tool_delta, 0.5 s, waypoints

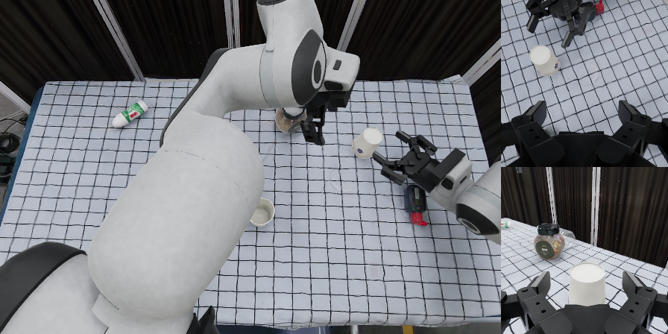R 353 759 348, -63 21 75, 76 0 65, 85. L 164 630 336, 38 91 -17, -39 0 -92, 85. Camera 858, -1 94 35, 100 1 0

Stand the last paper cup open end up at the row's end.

R501500499500500500500 L507487497500502503500
